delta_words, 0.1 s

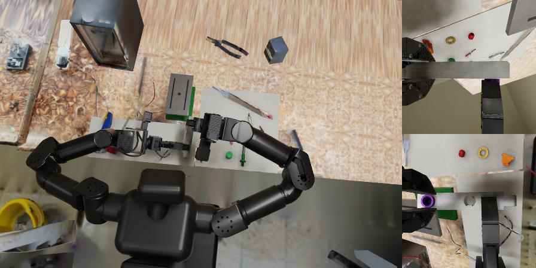R -32 1260 411, -32 87 37, -93 -37 7, 23. L -65 1319 323, 93 36 -3, 33 -87 -36, 26. Camera 1445, 0 96 28, 100 0 0

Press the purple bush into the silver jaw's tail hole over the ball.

R open 15 L right 1 up 2 near 3 tipaway 0 close 26
